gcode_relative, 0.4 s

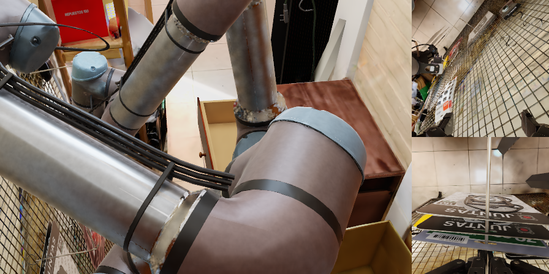R 444 -69 199, 15 15 -98, -71 70 0, 5. L 381 147 605, 48 0 -88, 0 100 0, 88. Camera -328 329 1075, 47 -54 -70, -75 -66 0

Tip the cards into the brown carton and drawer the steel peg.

T1 G91 G1 X-3.5 Y-109.7 Z21.1 A-1.6 B2.1 C-8.3 S0.0
